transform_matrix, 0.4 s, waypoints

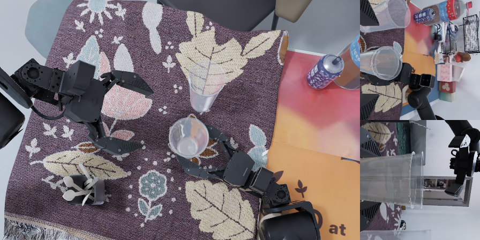R 365 22 88, 30 95 -1, 95 -30 2, 72. L 367 91 231, 3 -85 -52, -100 -3 0, 108. Camera 206 3 923, 24 5 -97, 19 -98 0
right matrix: -0.017 0.953 0.303 0.365 0.011 -0.303 0.953 0.022 1.000 0.019 -0.005 0.088; gripper: 0.072
left matrix: 0.015 -1.000 0.025 0.367 -0.524 -0.029 -0.851 0.091 0.851 0.000 -0.525 0.231; gripper: 0.108

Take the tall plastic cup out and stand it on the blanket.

right matrix: -0.010 0.953 0.301 0.364 0.018 -0.301 0.953 0.022 1.000 0.015 -0.014 0.085; gripper: 0.068
left matrix: 0.006 -1.000 0.009 0.361 -0.524 -0.011 -0.851 0.081 0.852 0.000 -0.524 0.225
